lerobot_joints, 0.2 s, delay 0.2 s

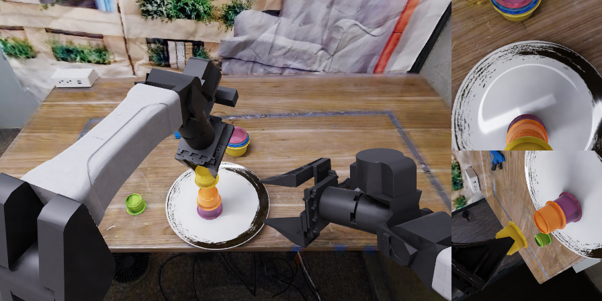R joints 17 67 42 -7 -30 94, 285 -35 202, 57 69 -45, -54 -11 -84, 74. L joints -22 113 109 -62 2 1, 398 84 155, 37 -18 -91, -40 -91 2, 41. Camera 4 36 626, 70 0 -72, -2 -100 -2
{"right_j1.pos": 17.0, "right_j2.pos": 66.9, "right_j3.pos": 42.1, "right_j4.pos": -6.7, "right_j5.pos": -29.5, "right_j6.pos": 93.7, "right_grip.pos": 100, "left_j1.pos": -22.1, "left_j2.pos": 112.9, "left_j3.pos": 109.2, "left_j4.pos": -62.0, "left_j5.pos": 1.9, "left_j6.pos": 1.2, "left_grip.pos": 56}

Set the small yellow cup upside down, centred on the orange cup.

{"right_j1.pos": 17.0, "right_j2.pos": 66.9, "right_j3.pos": 42.1, "right_j4.pos": -6.7, "right_j5.pos": -29.5, "right_j6.pos": 93.7, "right_grip.pos": 100, "left_j1.pos": -22.6, "left_j2.pos": 114.6, "left_j3.pos": 106.9, "left_j4.pos": -60.1, "left_j5.pos": 0.5, "left_j6.pos": 0.0, "left_grip.pos": 45}
